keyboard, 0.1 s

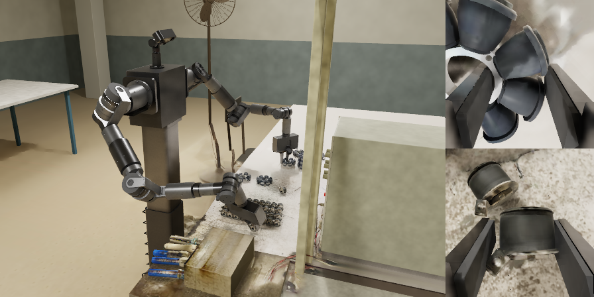R 124 847 1401, 32 87 38, 75 1 -66, 32. L 360 862 2143, 0 100 1, -88 0 -47, 29. Camera 874, 0 34 94, 100 0 0

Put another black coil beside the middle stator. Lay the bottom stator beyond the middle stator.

R> d5 r8 w22 e2 x20 L> a6 r6 s10 x11
